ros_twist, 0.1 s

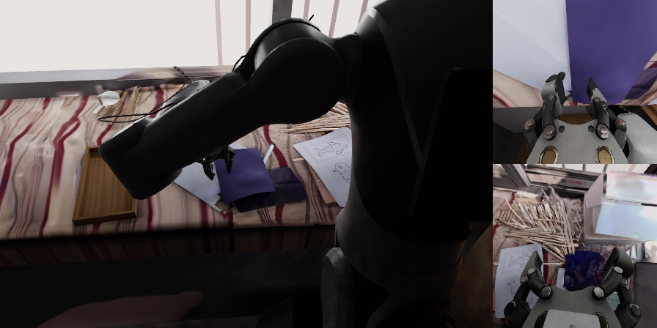R 455 -238 215, 79 13 -59, 17 -99 0, 121. L 286 366 40, 2 -10 -99, 16 -98 10, 38. Camera -444 343 795, 71 -5 -71, -7 -100 0

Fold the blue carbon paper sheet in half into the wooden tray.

right_twist: {linear: {x: 0.000, y: 0.000, z: 0.000}, angular: {x: 0.00, y: 0.00, z: 0.00}}
right_gripper: {position: 0.121}
left_twist: {linear: {x: -0.001, y: 0.001, z: -0.032}, angular: {x: 0.00, y: 0.00, z: 0.00}}
left_gripper: {position: 0.038}
